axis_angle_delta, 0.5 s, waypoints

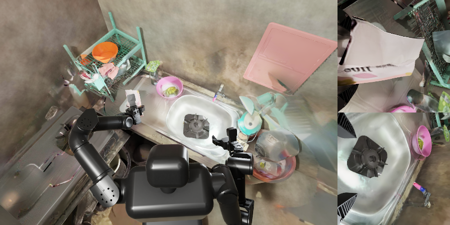R 359 -332 271, 76 22 -61, 26 -97 -2, 94. L 586 217 253, 66 13 -74, 19 -98 -1, 78. Camera -116 -14 1444, 48 0 -88, -4 -100 -2

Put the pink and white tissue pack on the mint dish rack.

left position: 1.7 -2.1 -6.2; rotation: -0.21 0.90 0.38 0.4; gripper: 3.9
